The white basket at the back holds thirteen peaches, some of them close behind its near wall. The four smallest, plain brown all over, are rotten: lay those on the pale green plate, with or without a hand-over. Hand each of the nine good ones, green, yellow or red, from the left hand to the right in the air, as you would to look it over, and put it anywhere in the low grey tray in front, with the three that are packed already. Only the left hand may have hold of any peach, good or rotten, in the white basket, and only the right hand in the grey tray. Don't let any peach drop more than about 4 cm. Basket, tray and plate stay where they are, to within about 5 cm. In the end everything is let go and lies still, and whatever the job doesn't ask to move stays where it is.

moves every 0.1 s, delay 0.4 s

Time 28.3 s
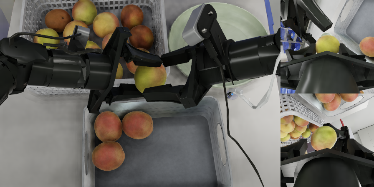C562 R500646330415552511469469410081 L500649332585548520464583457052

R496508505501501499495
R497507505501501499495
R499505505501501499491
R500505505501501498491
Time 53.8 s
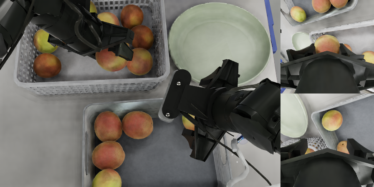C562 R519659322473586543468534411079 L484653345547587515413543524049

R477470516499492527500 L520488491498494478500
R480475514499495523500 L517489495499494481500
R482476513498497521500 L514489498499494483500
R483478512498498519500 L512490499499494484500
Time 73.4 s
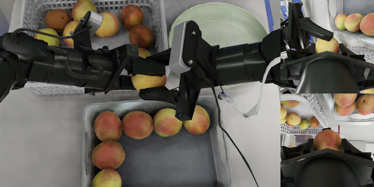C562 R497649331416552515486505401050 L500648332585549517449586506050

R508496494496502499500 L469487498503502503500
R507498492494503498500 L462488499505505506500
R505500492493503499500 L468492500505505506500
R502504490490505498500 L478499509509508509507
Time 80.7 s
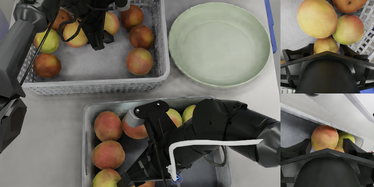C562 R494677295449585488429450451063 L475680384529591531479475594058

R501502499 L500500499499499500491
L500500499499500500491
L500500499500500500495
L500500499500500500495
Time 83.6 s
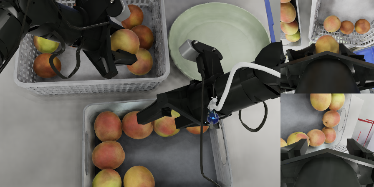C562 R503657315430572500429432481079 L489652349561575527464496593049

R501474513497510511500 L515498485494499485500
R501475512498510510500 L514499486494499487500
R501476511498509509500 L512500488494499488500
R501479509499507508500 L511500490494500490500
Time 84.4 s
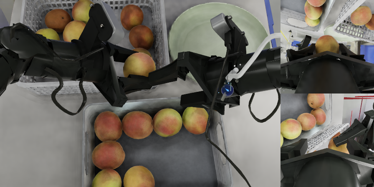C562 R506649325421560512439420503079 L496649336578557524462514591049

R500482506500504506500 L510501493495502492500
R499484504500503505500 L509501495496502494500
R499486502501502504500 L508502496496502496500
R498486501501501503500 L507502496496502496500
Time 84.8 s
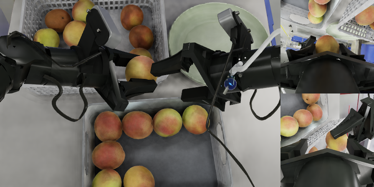C562 R507647328420557516443418509079 L497648333582552525461519590050

R498486501501501503500 L507502497496503496500
R498486501501501503500 L507503497496503496500
R498488500501500503500 L506503496496503497500
R499492500 L505503497497502498500
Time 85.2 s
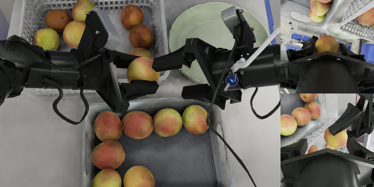C562 R507646329419556518445417511079 L498648333583550525461520590050

R499496499 L503501498
R499498498 L502500499
R499499498 L501499499
hold
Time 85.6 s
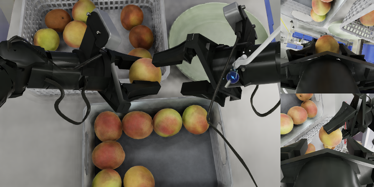C562 R507643329418554520447416511079 L499649333584549524462523589050

hold
hold
hold
hold
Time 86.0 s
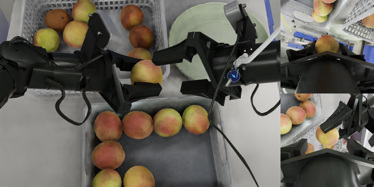C562 R507642329418554519447416511079 L500649332585548522463525589050

hold
R494504501
R488508503
R483512505
R482515507
R485515508
R488513507
R491510506
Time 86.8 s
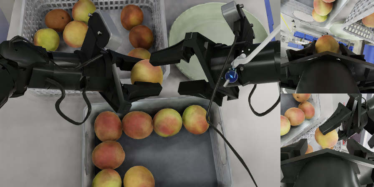C562 R506642329417553519448415510079 L500649332585548522463524590050

R492509506501501499495
R492508505501501499495
R492509505
R492509505
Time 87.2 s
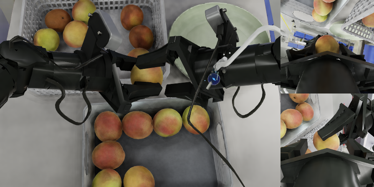C562 R500646330417553518448415511079 L500649332585548522463524590050

R494508505501500499495
R495506504501500499495
R497505503501500499491
R498504503501501498491
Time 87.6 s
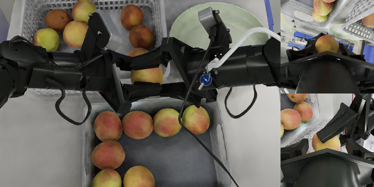C562 R497647330417553518448415511075 L500649332585548522463524590050

R499504502501501498491
R499504502501501499491
R500504502501500499491
R500504501501500499491
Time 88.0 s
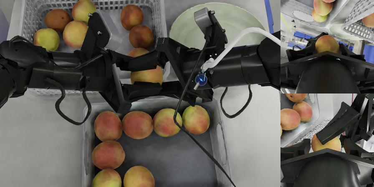C562 R496648331417553518448415511065 L500649332585548522463524590050

R499502500500500499491
R500502500500500499491
R500502501500500499491
R500502501500500499491
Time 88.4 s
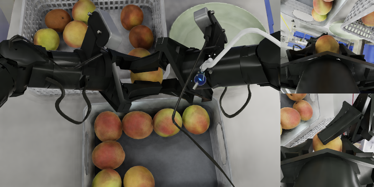C562 R496649331417553519448415511053 L500648332585548523463524590050

R500502501500500499495
R500502501500500499495
R500502501500500499495
R500501501500500500506
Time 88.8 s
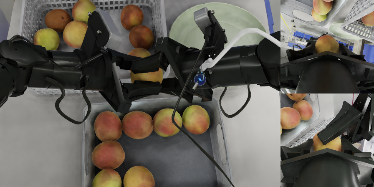C562 R496649331417553519448415511050 L500648332585548523463524590050

hold
hold
hold
hold
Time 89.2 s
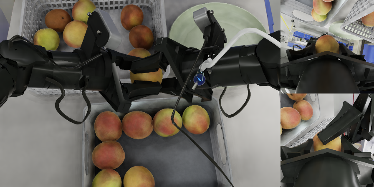C562 R496649331418553519448415511049 L499649332585548523462524589050

L501499499500501500525
L500499499500501500525
R507497496501498498500 L493496498500500500514
R513492492503496496500 L484493499
R515493489505493492500 L472487497
R514494488506490489500 L462485496
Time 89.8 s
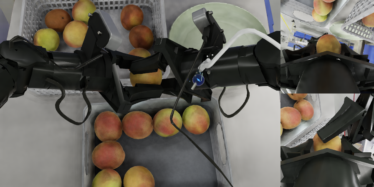C562 R496650332418554519447416511050 L500649332585548522463524590067

R510494488505490490500 L464488496
R510496488506489488500 L475494509495497507505
R510498487508488486500 L484499523492495512505
R510499487508488485500 L491512534491493515500
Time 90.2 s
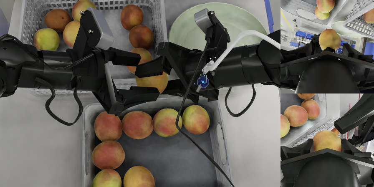C562 R499651331421559517441419506050 L496644330586546521465523591074

R510500487508488486500 L494526539491492516500
R508499490506491488500 L497532536493492514500
R508498491506491489500 L499533536493492514500
R508498492507492489500 L499532539494492514500
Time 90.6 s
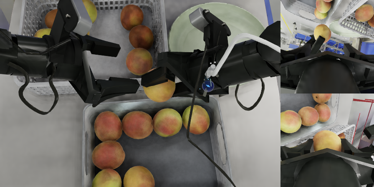C562 R502652328429569512430429491050 L489639332582553521462524589079

R508498493507492489500 L498531541495491515500
R509499493508491487500 L497532540494491516500
R510500493509490486500 L497531541494490518500
R509499494508492488500 L497524535496491515500
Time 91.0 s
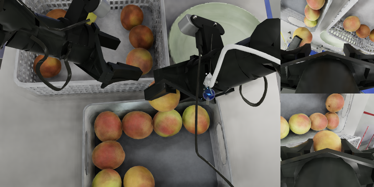C562 R504654324438578507423440477050 L489648342572567518455527585079

R510500494509492487500 L496519531498492513500
R512501494510490485500 L495515529500493512500
R513502494511489483500 L495507524502494508500
R514502494511488482500 L494501517504495505500
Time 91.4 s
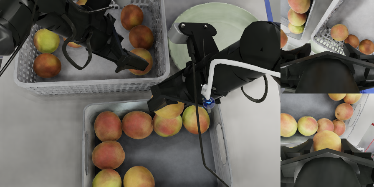C562 R506655321448585506419453464050 L490659351559580512445528579079

R515502495512488481500 L494496514506496502500
R516502495513488481500 L494493513507497501500
R516502496513488481500 L495493513507497501500
R517503496513488481500 L495493513507497501500
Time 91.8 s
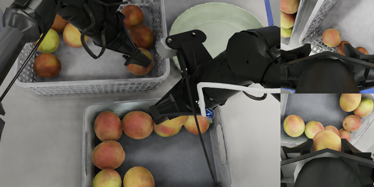C562 R508657318461592507419470449050 L490666356549587508439527575079

R518505496513488480500 L496493513506497501500
R519506497513487480500 L497493510505497500500
R520505498513487480500 L498494507504498500500
R519504499513488481500 L499496504
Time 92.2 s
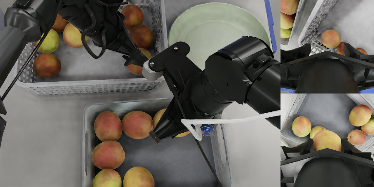C562 R510658314475596511425488435050 L490666356548587508439527575079

R517502502511492485500 L499499502
R516501504510493486500
R516501504510494487500
R517501504511493486500
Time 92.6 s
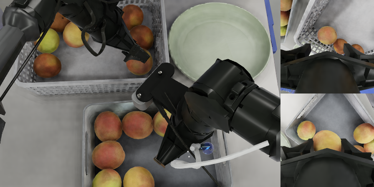C562 R514661310492598519438510422050 L489665359547587514437522575079

R516500505510494488500
R516499506510495488500
R516499506510494488500
R515499508509496490500
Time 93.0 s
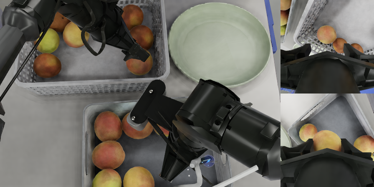C562 R515662308501597525448522417050 L489664360547587514437522575079

R513497510508498492500
R512496511507500494500
R511496511507500495500
R511496511507500495500
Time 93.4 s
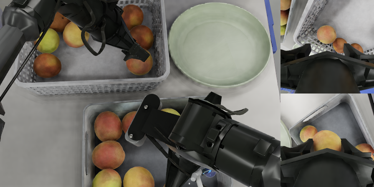C562 R517663306506595529456529415050 L489664360547587514437521575079

R511496511506500495500
R510496510506500496500
R507497508504500497500
R505498505503500498500
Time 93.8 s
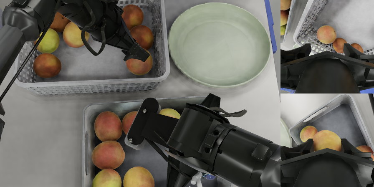C562 R517663306508595531458531415050 L489664360547587514437521575079

R503499503
R502500501
hold
hold
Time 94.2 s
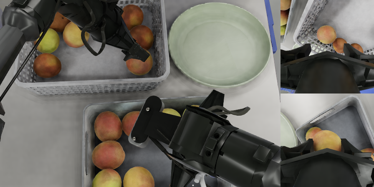C562 R519662308510593535459536416050 L489664360547587514437521575079

hold
R502510502498502497500 L503510499498501500495
R504520503496503494500 L506520499497501501495
R506527503494504492500 L509527499496502502492
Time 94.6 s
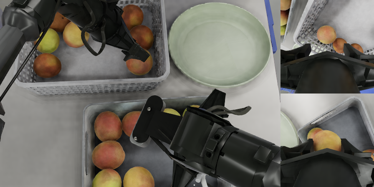C562 R520662309511593536459537417050 L489664360547587514437521575079

R507528503494504491500 L511528498495502502494
R506524502495504492500 L512524497496503501500
R506520501496503493500 L511517498498502501500
R505515501497503494500 L509509499
R505512501497502496500 L508506499
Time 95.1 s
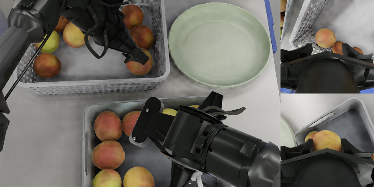C562 R521667309517593533459537416050 L490670360546588512437523574070

R505511501498502497500 L507506499
R505510501 L507508498
R504511500 L507510497
R504511500 L507509496
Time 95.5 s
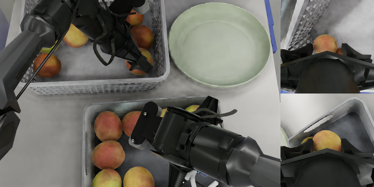C562 R521673310523593529459536416050 L492676359545589508437525574069

R503509500499500498514 L506507496499502500495
R503508500499500499511 L505505496499502500495
R503506500499500499505 L505504496499502500491
R503506499 L505503496499502500491
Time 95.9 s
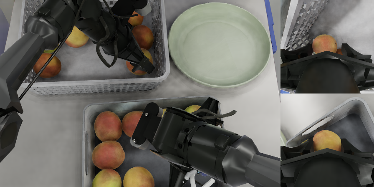C562 R522676310524593528459536416050 L493678360545589510437524574069

R503505499 L504503497499502500491
R503505499 L503502498499502499491
R503504498 L502502498499502499491
R503505498 L502502498499502500491
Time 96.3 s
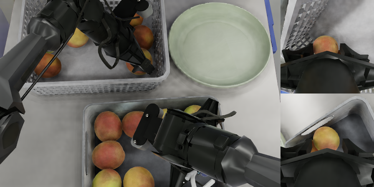C562 R523677310524593529459537416061 L493679360544589509437524574059

R502504499 L502502498499501500491
R501503499 L502501498499501500491
R501502499 L502501498499501500495
L501501498499501500495
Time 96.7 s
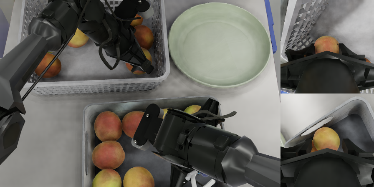C562 R523677310524593529459537416061 L494679359545589509437524574051

L501501498499500500495
L501501498499500500506
L501501498
L501501498
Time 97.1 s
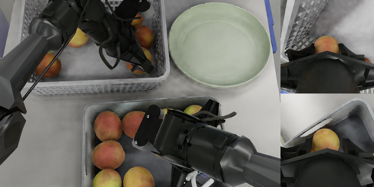C562 R523678310525593528459536416061 L494679360545589509438524575049

L501501498
L501501498
L500501498
L500501498
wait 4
R496492498 L498493499
R492485497501500501500 L496485499
R485471495503497507500 L493469500503499499500
R479460494506494512500 L489454502506498497500
R480460498506493516500 L489443504508495495500
R483466502504492516500 L490438505508493493500
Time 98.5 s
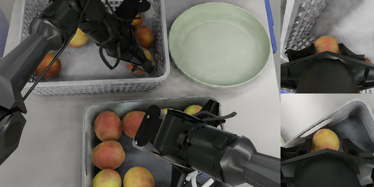C562 R523677310525593528459536416061 L494679359545589508438525575050

R486475506503492516500 L491444504506492492500
R485477512503491519500 L495450497502489489500
R485477515503490521500 L499454492498487487500
R485477517503489523519 L502463487494486485500
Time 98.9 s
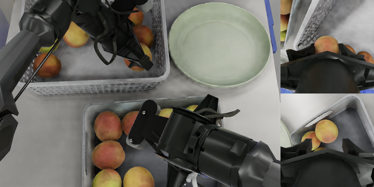C562 R519669309516593532459536416061 L494672357546589508439525575050

R483477517503488524519 L503470486493486485500
R482476518504488525509 L504478486491486485500
R481475518504488526500 L505482488491486485500
R480473519504488527500 L505484490491486484500
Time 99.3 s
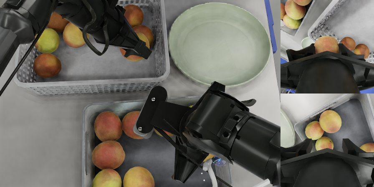C562 R517662312496595532461528413065 L493657353553584511434533567050

R480472520505489528500 L505485491491485484500
R480471520505490528500 L505486492491485484500
R480469521506491528500 L505486493491485484500
R481468521505491529500 L505486492490484483500
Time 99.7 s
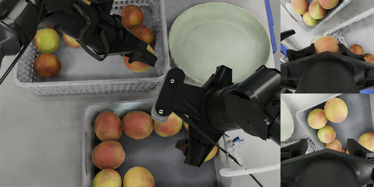C562 R516658316472592528467518408079 L495653344563577507432551553050

R482471520504492528500 L504487493491484483500
R484476516503495522500 L503488498493487487500
R484477513502496520500 L502488501495489489500
R485477512501497519500 L502489501495490490500
